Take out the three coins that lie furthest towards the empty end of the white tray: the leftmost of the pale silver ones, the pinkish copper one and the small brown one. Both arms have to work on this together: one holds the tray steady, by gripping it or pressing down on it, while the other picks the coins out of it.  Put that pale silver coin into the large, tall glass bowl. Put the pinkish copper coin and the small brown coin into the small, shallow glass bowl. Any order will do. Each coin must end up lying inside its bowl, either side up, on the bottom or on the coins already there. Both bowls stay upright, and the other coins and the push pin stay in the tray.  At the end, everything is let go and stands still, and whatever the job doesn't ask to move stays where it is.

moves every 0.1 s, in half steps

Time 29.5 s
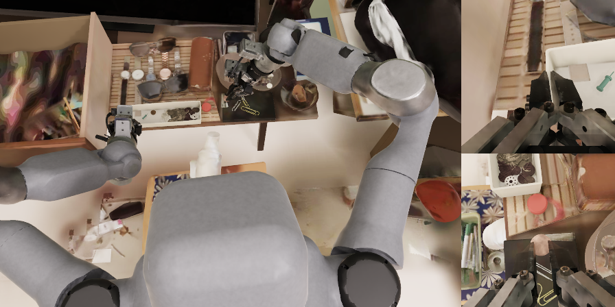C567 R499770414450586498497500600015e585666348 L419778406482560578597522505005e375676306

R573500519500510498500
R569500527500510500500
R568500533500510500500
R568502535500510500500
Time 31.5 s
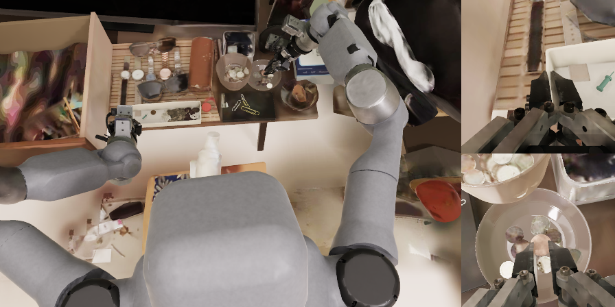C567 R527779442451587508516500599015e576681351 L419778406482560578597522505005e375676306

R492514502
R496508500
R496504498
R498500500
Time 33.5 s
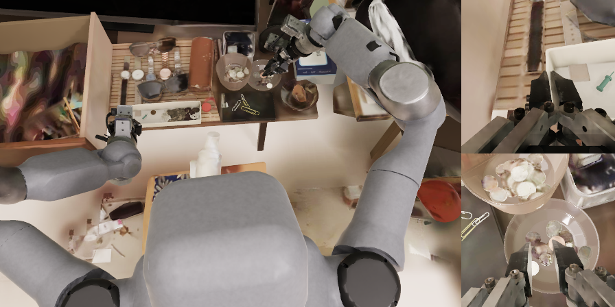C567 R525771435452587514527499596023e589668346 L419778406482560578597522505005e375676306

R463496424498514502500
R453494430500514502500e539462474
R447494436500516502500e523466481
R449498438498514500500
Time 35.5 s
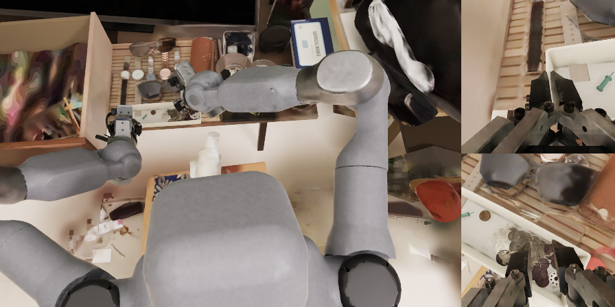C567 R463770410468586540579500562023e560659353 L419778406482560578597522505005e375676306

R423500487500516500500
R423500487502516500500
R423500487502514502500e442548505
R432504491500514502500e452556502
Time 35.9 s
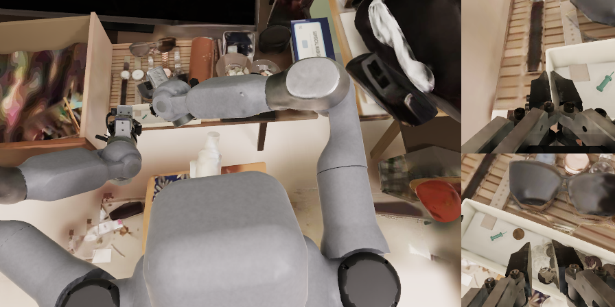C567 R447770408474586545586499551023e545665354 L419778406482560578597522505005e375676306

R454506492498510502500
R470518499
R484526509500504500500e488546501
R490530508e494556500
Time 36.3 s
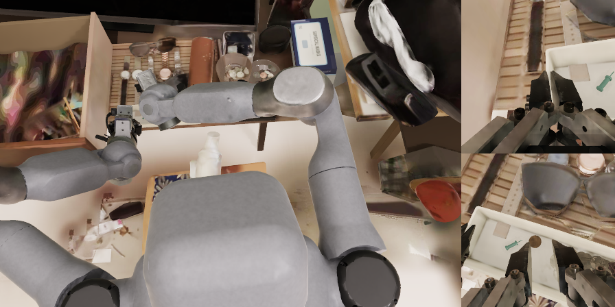C567 R441773408476585546588499548023e540672354 L419778406482560578597522505005e375676306

R488528501
R490520502
R494516502
R496516502
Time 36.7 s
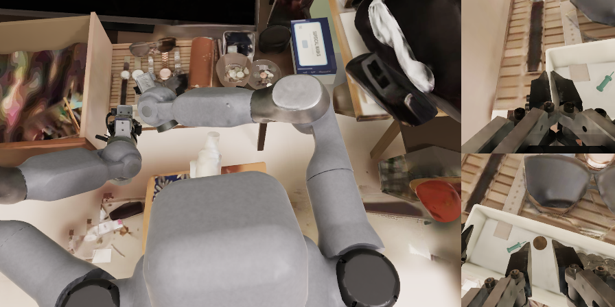C567 R439778409476586545588500547023e540681353 L419778406482560578597522505005e375676306

R498516504
R498516504
R498514502
R498508500
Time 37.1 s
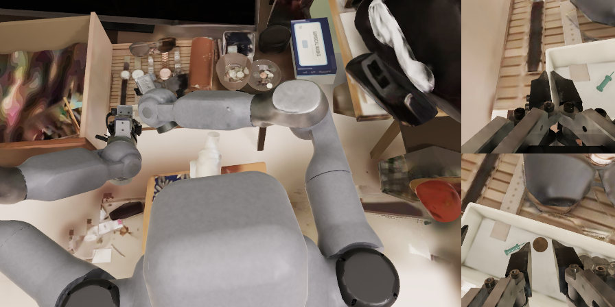C567 R439781409476586545588500547023e540686353 L419778406482560578597522505005e375676306

hold
hold
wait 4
R500506500
R500512500
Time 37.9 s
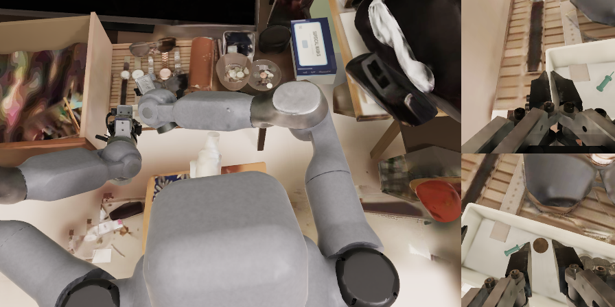C567 R439781409476586546588500547023e540687353 L419778406482560578597522505005e375676306

R500512498
R500510498
R500510500
R502512496
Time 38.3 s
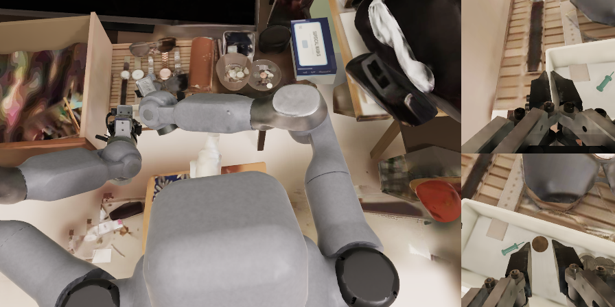C567 R439783409476586546588500547023e540689353 L419778406482560578597522505005e375676306

R504510490
R504508492
R504508494e498492502
R504508494498502500494e498492502
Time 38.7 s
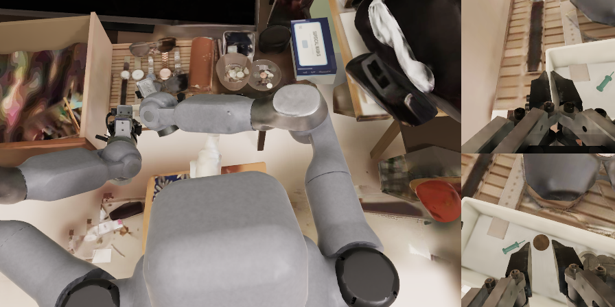C567 R439783409475585546588500547022e540689353 L419778406482560578597522505005e375676306

R504508496500500500494
R502508494500500500488
R504508494498500498490
R504506496498500498491
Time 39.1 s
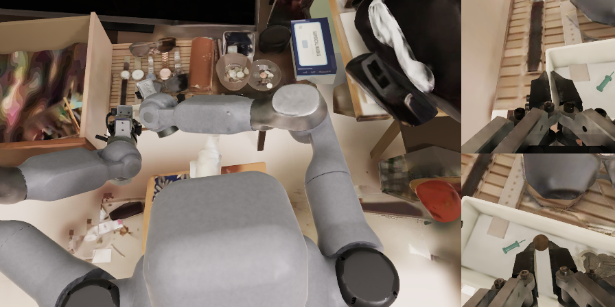C567 R439784409476585546589500547015e540689353 L419778406482560578597522505005e375676306

R504506496498500500492
R504506496498500500495
R504506496498500500495
R504506496500500500504
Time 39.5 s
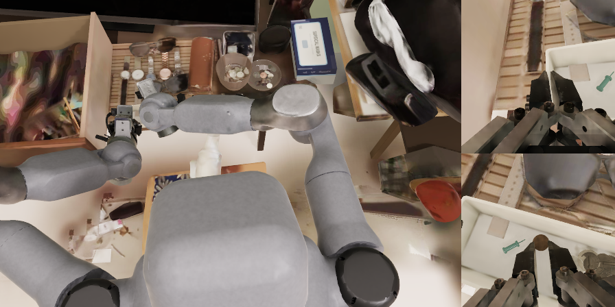C567 R439784409476585546589500546015e540689353 L419778406482560578597522505005e375676306

R504506496
R504506496
R504506498
R504506498
R504506498
R504506498
R504506498
R504506498
R504506498
R504506498
R504506498
R504506498
R502488502
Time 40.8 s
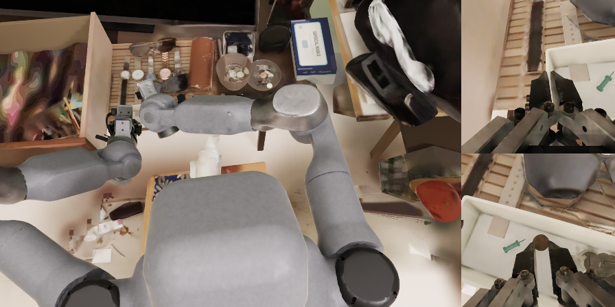C567 R439784408475585546588500547015e541688353 L419778406482560578597522505005e375676306

R500472504
R504444498
R508420492e520438509
R530432493e538440510
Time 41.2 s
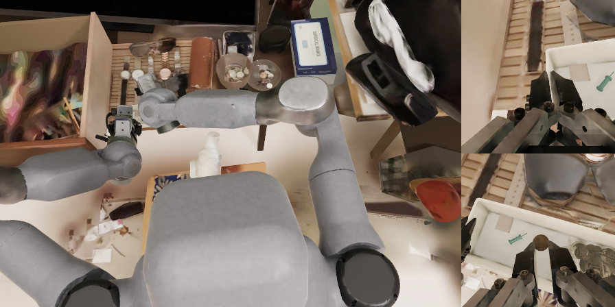C567 R441775406476586545589501547015e544683354 L419778406482560578597522505005e375676306

R552452504
R570478507
R570488505500498500500
R568492505
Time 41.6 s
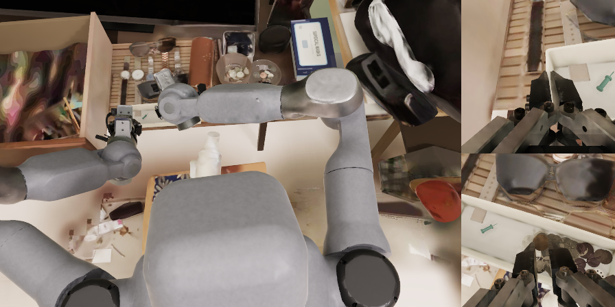C567 R452771406475586545588500547015e555678355 L419778406482560578597522505005e375676306

R572490509
R572490509
R570492509e560472491
R569492511e556468490
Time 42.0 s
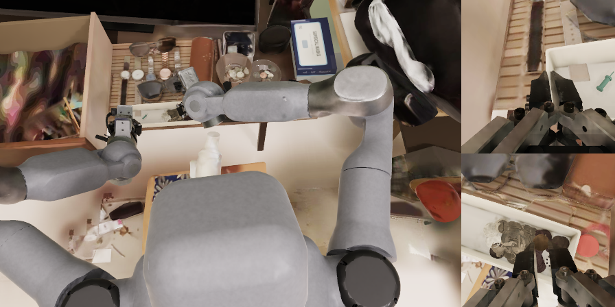C567 R467771407475586544588501548015e568674353 L419778406482560578597522505005e375676306

R571490517
R571492519502498500500
R571494519
R571494521
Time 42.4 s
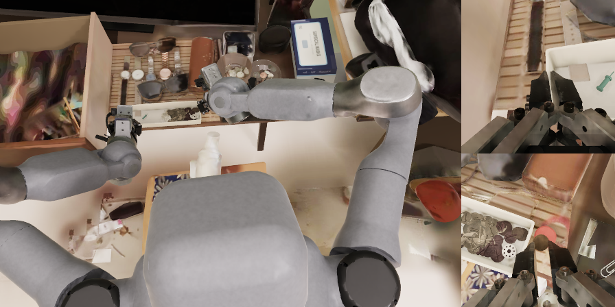C567 R483771410475586544587500549015e581670350 L419778406482560578597522505005e375676306

R569492523e543466482
R569492523e539460480
R573490527
R571492527
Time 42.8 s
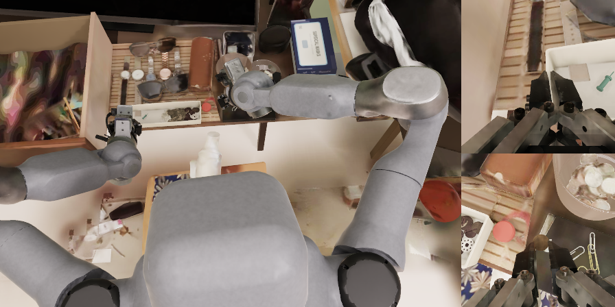C567 R497771414475586544587500549015e590666346 L419778406482560578597522505005e375676306

R569494525
R569492527502498500500e533470479
R569492529e527464479
R570490541
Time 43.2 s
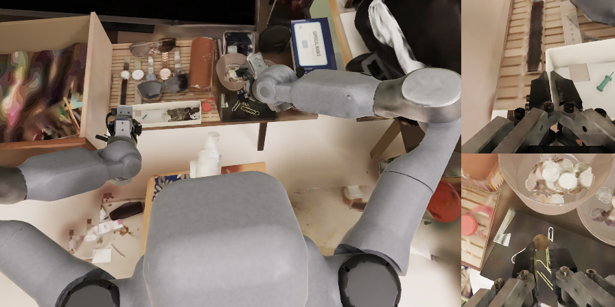C567 R510772418474586544586501550015e596662342 L419778406482560578597522505005e375676306

R566492547
R562492547
R558494553e500476496
R553496560e486472503
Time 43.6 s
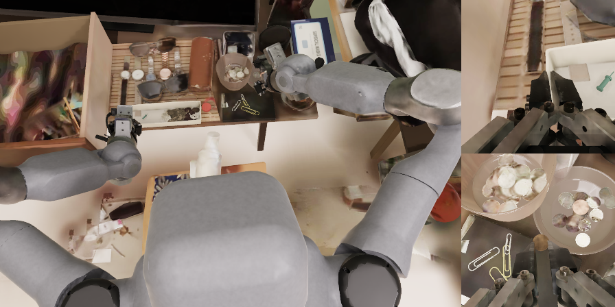C567 R522772426474586543587501550015e599660340 L419778406482560578597522505005e375676306

R549494560504500498500
R530494543
R515508529
R503520522e475496513
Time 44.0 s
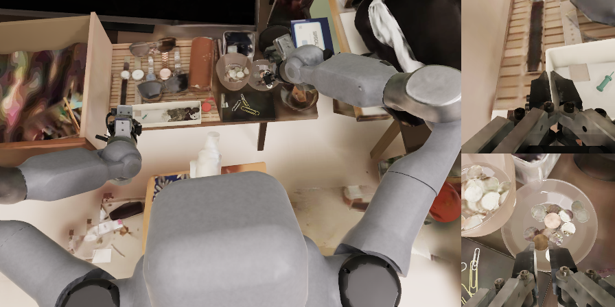C567 R527774433474586544587500550015e597659341 L419778406482560578597522505005e375676306

R503522518e473496515
R505516518
R503508518
R499510512
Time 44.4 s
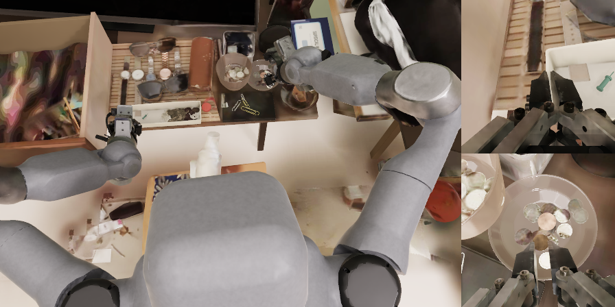C567 R529778435474586544587500550015e593660343 L419778406482560578597522505005e375676306

R494508510
R494508508e482496509
R494508508e480494509
R496506508
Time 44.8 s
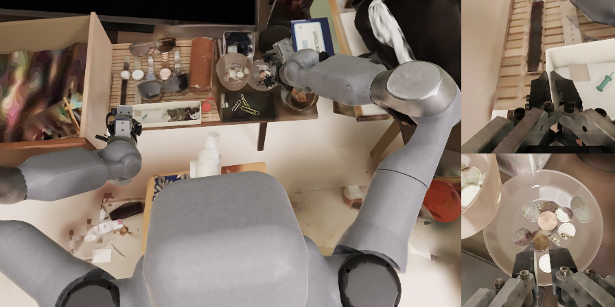C567 R528781436474586544587500550015e591660344 L419778406482560578597522505005e375676306

R494498508
R494496506
R494494506
R496494504
R494494504
R494494504
R494494504
R494492504
R494492504
R496494504
R496494504
R496494504
R496494504
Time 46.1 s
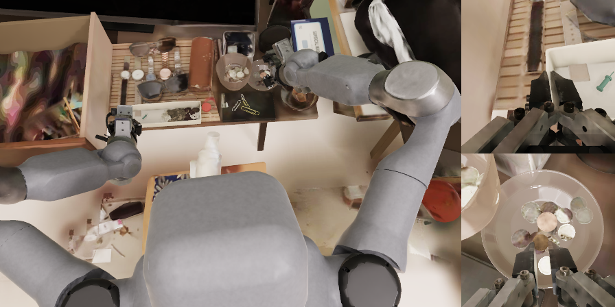C567 R528782436475586544587500550015e590660345 L419778406482560578597522505005e375676306

R496494504500498502514 L500500500500500500516
R496494504500498502512 L500500500500500500516
R500496504502500500509 L500500500500500500513
hold
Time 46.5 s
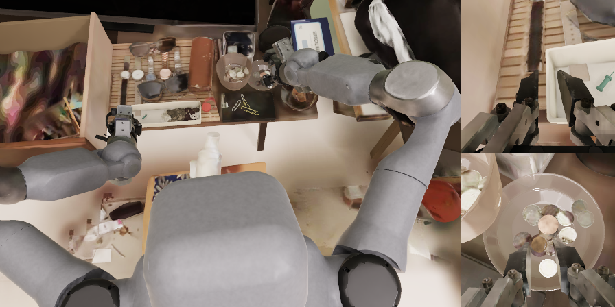C567 R528781436473586544586500551026e591660345 L419778406482560578597522505019e375676306

hold
hold
hold
R504476498 L504484494
R506458494 L509468486
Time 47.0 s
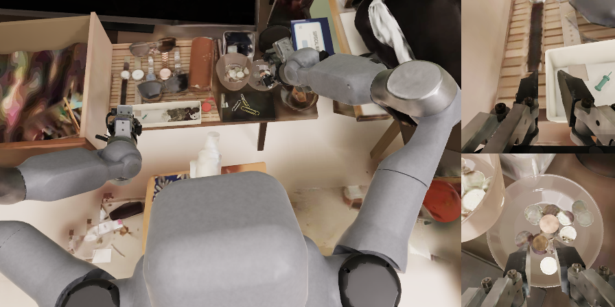C567 R528780436474586544586500551026e591659344 L419777406482560578597522505020e375676306

R510430490 L513454475
R509414482 L517446471
R511404481e516426465 L520438463
R513406479e510422464 L524432457
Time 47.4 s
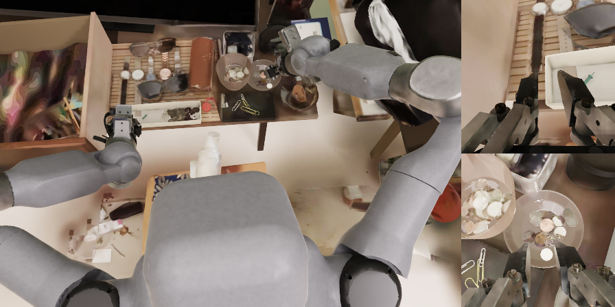C567 R530762432473585544586501550026e596648338 L422765399481560578597523506020e372671301

R515426483 L522444463
R511446485 L521456473
R506474490 L509478486
R502492498e492484496 L504492496
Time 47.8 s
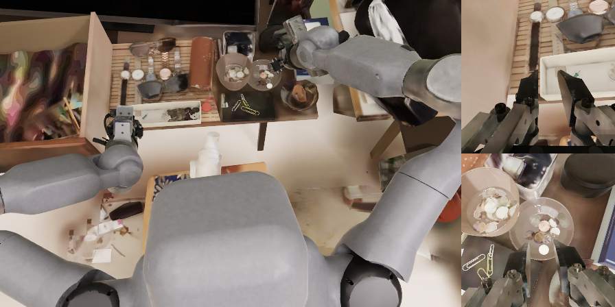C567 R531753430473585545586500551026e598641334 L425758395482560578597522505020e370668297

Re490490500
hold
hold
hold
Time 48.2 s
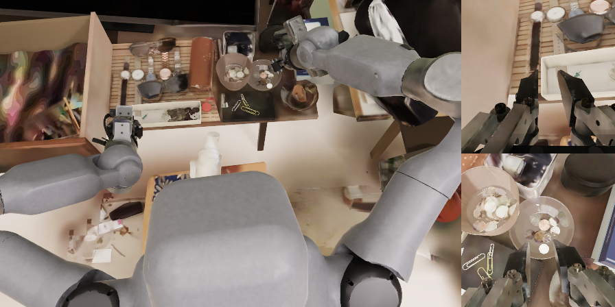C567 R531753430473585545586500551026e597640334 L425758395482560578597522505020e370668297

hold
hold
hold
hold
